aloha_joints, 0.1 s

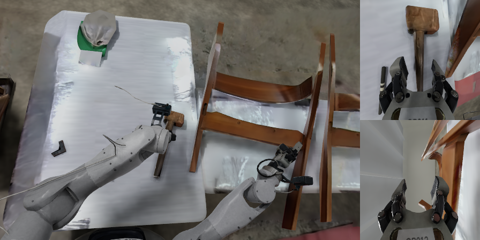R joints -75 -96 138 -106 -13 15 6, 451 -612 201, 70 -71 8, 12 1 -99, 66. L joints 39 -98 -35 -67 42 42 -63, 518 -126 72, 44 -31 -84, -22 -95 24, 64. Camera 148 8 951, 44 -20 -88, -2 -98 21
[0.681, -1.707, -0.604, -1.169, 0.730, 0.733, -1.101, 0.51, -1.305, -1.684, 2.400, -1.856, -0.221, 0.254, 0.111, 0.52]

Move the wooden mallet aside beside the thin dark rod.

[0.680, -1.764, -0.620, -1.033, 0.715, 0.668, -1.023, 0.51, -1.305, -1.684, 2.400, -1.856, -0.221, 0.255, 0.111, 0.51]
